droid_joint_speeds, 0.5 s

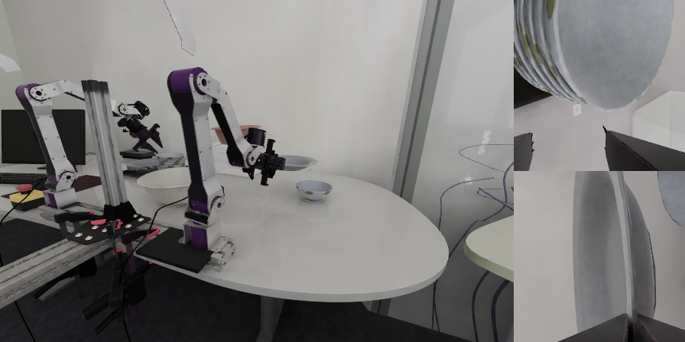R joints -10 84 25 44 3 90, 392 -369 155, 93 -21 -29, -29 6 -96, 3. L joints -5 86 62 -27 4 -85, 398 244 180, 63 -12 -77, 75 -14 64, 33. Camera -372 -583 348, 90 36 -27, 37 -93 0

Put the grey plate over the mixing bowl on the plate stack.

[-0.09, -0.14, 0.00, -0.18, -0.78, -0.22, 1.00, -0.44, -0.21, -0.26, 0.32, -0.14, -0.16, 0.55]
